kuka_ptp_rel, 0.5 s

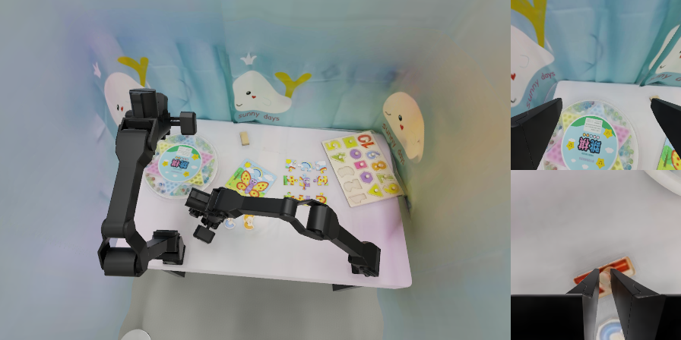R joints 77 134 106 -43 3 8, 130 201 21, 12 31 -94, 93 -37 0, 8. L joints 1 69 75 -44 -1 0, 351 316 299, 78 3 -62, 2 -100 -1, 86. Camera -149 42 953, 46 1 -89, 5 -100 1

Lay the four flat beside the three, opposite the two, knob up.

R: PTP_REL {A1 -0.04, A2 -0.04, A3 0.50, A4 -0.70, A5 0.08, A6 0.02}
R: GRIP(28.3)
